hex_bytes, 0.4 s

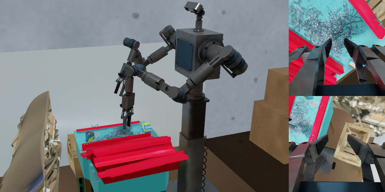R -181 735 2061, -35 90 -24, -57 0 82, 58. L -109 845 1771, -8 100 4, 48 0 88, 38. Camera 908, 0 34 94, 100 0 0

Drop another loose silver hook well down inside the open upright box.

8008008008008008005C57E58038F380A7F77F9A42
